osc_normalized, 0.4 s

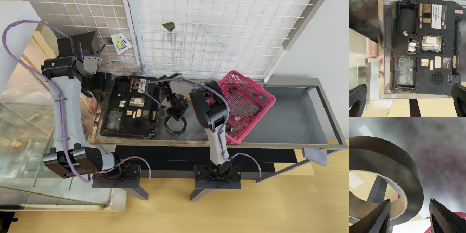R 282 -58 40, -11 -18 -98, 86 -50 0, 40. L 273 269 301, 46 -2 -89, -1 -100 1, 90. Camera -175 -19 896, 47 -1 -88, 1 -100 2

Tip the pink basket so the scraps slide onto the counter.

[0.002, 0.002, 0.363, 0.172, -0.312, -0.267, -0.02, 0.000, 0.000, 0.000, 0.000, 0.000, 0.000, -1.00]
